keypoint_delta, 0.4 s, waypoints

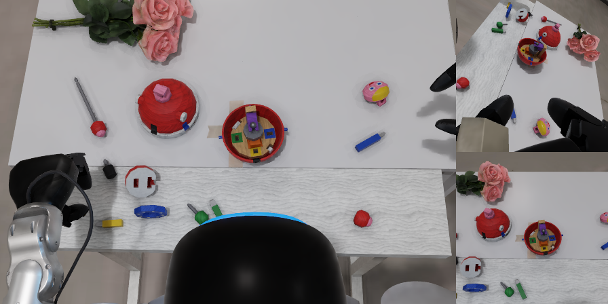R 247 643 303, -83 55 11, -16 -43 89, 37, tips -11 54 128, -15 99 125, -48 36 55. L -265 740 212, 24 97 2, 3 -3 100, 23, tips 18 69 123, 18 98 128, 51 47 52. Camera 845, -6 93 35, 100 6 0

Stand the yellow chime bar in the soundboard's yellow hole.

R500499500501502495499496507i500500500 L517585480473506504482504494t500501500i500500500
